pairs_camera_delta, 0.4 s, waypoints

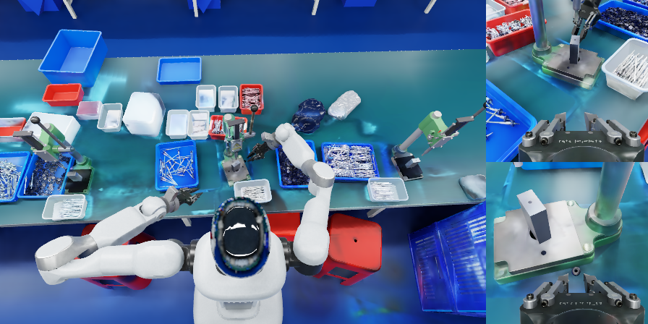R 31 -17 1568, -62 42 66, -10 -88 46, 22. L -215 145 1356, 50 -16 85, 73 61 -31, 27. Camera 1407, 2 -47 -88

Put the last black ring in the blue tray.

R: position x=-15 y=+10 z=+18 rotation rx=+0.1 ry=+0.1 rz=+0.0 grip=+1 | L: position x=+0 y=+0 z=+0 rotation rx=-0.1 ry=-0.1 rz=+0.0 grip=+1
